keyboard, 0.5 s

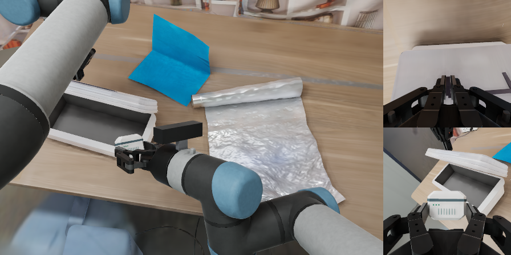R -119 644 321, -67 54 51, 74 50 45, 57. L -291 683 558, -2 97 -25, 94 -6 -33, 7. Camera 873, 0 86 50, 100 0 0

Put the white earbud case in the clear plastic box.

R> x40 L> d3 r1 w10 k5 j1 x7
